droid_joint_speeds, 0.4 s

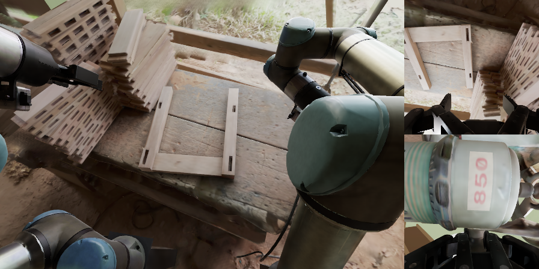R joints 92 -60 78 -18 -124 170, 362 -309 328, -81 -59 0, 58 -80 -18, 24. L joints 72 -126 111 -104 -83 -14, 381 359 437, 49 -1 -87, 2 100 -1, 87. Camera 78 -7 763, 50 14 -86, 15 -99 -7

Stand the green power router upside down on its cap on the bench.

[0.00, -0.02, 0.00, -0.01, 0.00, 0.30, 1.00, 0.00, 0.00, 0.00, 0.00, 0.00, 0.00, 0.00]
